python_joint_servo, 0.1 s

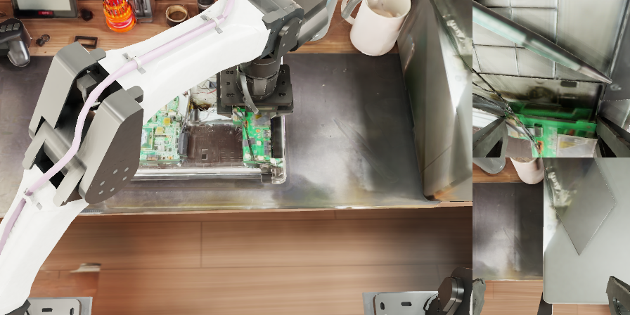R joints -12 74 90 -80 -7 -11, 271 -345 308, 44 3 -90, 1 -100 -3, 90. L joints -48 142 127 -76 0 -48, 322 -41 61, -1 2 -100, 1 -100 -2, 61. Camera -23 4 731, 37 -3 -93, -2 -100 2
right.servo_j([-0.206, 1.299, 1.566, -1.396, -0.121, -0.183])
right.gripper.move(0.090)
left.servo_j([-0.829, 2.482, 2.210, -1.320, -0.004, -0.842])
left.gripper.move(0.061)

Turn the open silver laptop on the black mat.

left.servo_j([-0.823, 2.494, 2.264, -1.429, -0.133, -0.888])
left.gripper.move(0.021)
